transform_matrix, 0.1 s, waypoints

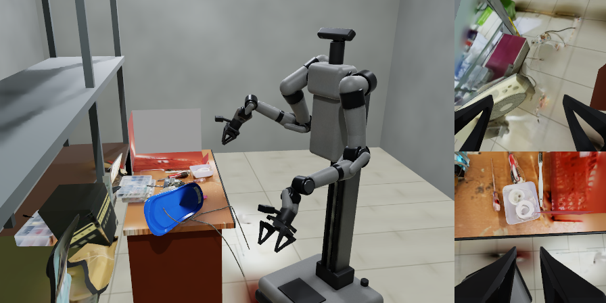R 293 -467 178, 48 -25 -84, -44 -90 1, 30. L 583 293 79, 73 15 -67, 0 -98 -22, 89. Base. Camera 1314 1200 836, -50 -80 -34, -85 53 0
right matrix: 0.756 -0.445 0.480 0.293 -0.369 -0.896 -0.249 -0.467 0.540 0.011 -0.841 0.178; gripper: 0.030
left matrix: 0.688 -0.005 0.725 0.583 -0.164 -0.975 0.149 0.293 0.707 -0.222 -0.672 0.079; gripper: 0.089
base: 0.000 0.000 0.000

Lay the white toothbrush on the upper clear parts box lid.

right matrix: 0.757 -0.445 0.479 0.293 -0.363 -0.895 -0.258 -0.468 0.543 0.022 -0.839 0.178; gripper: 0.029
left matrix: 0.688 -0.005 0.725 0.583 -0.162 -0.976 0.148 0.293 0.707 -0.220 -0.672 0.079
base: 0.009 0.002 0.015
